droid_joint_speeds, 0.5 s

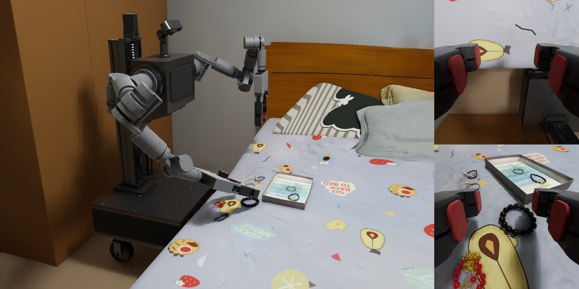R joints -10 42 -41 -83 45 -26 28, 562 -195 614, 46 75 -47, 86 -51 3, 106. L joints -149 -61 125 -113 -72 132 -66, 469 422 753, 4 -3 -100, -1 -100 3, 106. Torso joints 345. Base. Camera 975 -1688 1391, -33 88 -34, 94 35 0

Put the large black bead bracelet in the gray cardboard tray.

[0.01, 0.10, -0.05, 0.10, -0.04, -0.05, 0.08, 0.61, 0.00, 0.00, 0.00, 0.00, 0.00, 0.00, 0.00, 0.00, 0.000, 0.000, 0.000, 0.000]
